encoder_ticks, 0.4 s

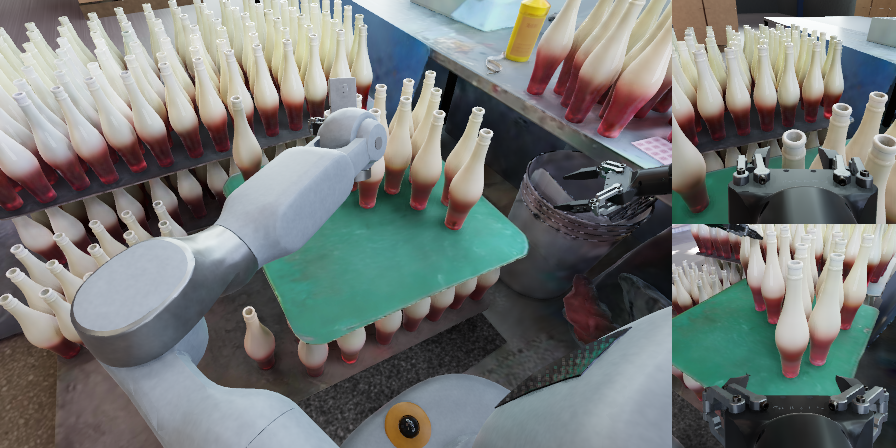R joints -144 49 112 123 58 -30 -47, 304 -444 207, 75 32 -58, 39 -92 0, 102. L joints -24 -76 59 -82 -107 20 -44, 711 -161 257, 80 -41 -44, -46 -89 0, 59. Camera 107 237 705, 56 -38 -74, -56 -83 0
412,2600,3326,3443,2704,1707,1517,102,1771,1183,2720,1117,836,2271,1546,59

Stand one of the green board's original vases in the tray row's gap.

412,2600,3326,3443,2704,1707,1517,102,1771,1182,2721,1120,837,2271,1547,19
